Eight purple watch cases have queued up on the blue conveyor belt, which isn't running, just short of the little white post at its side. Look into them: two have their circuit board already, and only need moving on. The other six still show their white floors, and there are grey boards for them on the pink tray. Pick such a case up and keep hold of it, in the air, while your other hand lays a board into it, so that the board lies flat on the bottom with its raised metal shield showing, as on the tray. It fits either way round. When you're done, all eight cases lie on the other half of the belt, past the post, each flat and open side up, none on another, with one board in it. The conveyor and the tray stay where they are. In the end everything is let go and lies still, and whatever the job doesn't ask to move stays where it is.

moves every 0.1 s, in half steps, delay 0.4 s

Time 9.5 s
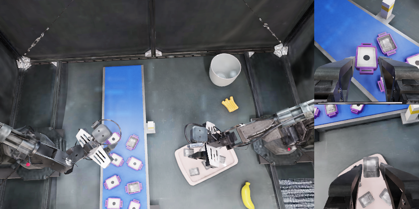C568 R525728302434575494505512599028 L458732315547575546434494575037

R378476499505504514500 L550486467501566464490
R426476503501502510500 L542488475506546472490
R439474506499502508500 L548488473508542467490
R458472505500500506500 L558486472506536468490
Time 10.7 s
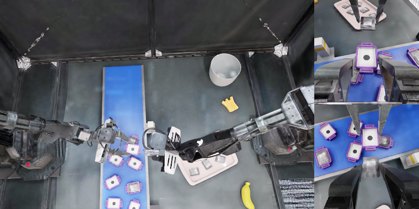C568 R492727302430570512518502598028 L475732306582555485517500599037

R498490500 L508492497
R500494498 L504496496
R500496498 L502498496
L500498496
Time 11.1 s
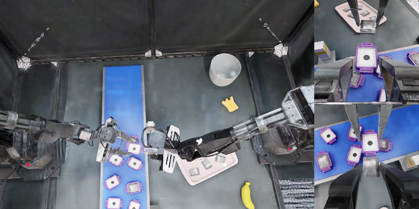C568 R491725303429569512519503598028 L477730306584553486517500599037

hold
hold
hold
hold
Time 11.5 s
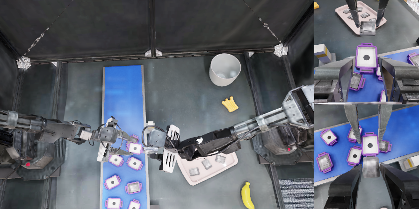C568 R491724303428569512519503598028 L478729306584552485517500598037

hold
R480502503
R461506507
R449514514
R444524520502502496500
R451528515
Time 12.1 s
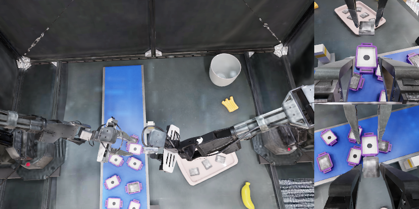C568 R490723303428568512519503598028 L478729306584553485518500598037

R461534511
R477528508
R489518507
R496512504
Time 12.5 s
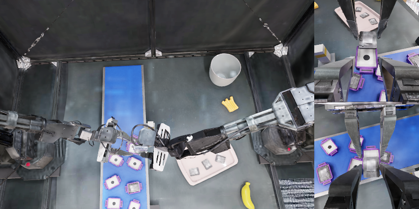C568 R482723304428568512518502598028 L478729306584553485518500598037

R500512504
R500512504
R500508504
R500506502
